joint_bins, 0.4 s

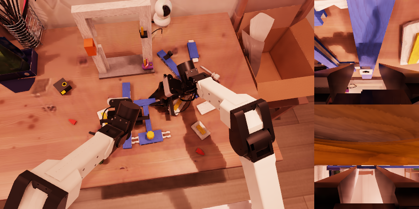R joints 13 145 108 -31 -55 -64, 489 -42 20, 2 86 -51, -100 3 0, 28. L joints -34 120 75 -7 -19 -24, 452 63 25, 64 -5 -76, 7 100 0, 48. Camera 152 -4 752, 40 -7 -91, -16 -99 0

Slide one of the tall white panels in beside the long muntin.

128 126 125 131 128 129 0 128 133 128 133 128 128 140
